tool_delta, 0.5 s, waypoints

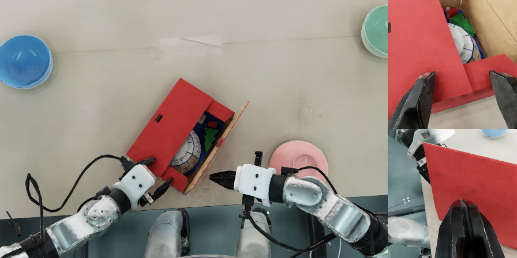R 40 665 56, -90 40 19, 20 -1 98, 0. L -69 755 79, 64 52 57, 66 1 -75, 53. Camera 826, 0 98 22, 100 0 0

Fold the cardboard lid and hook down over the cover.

R561536464508497499500 L498500500500499500501
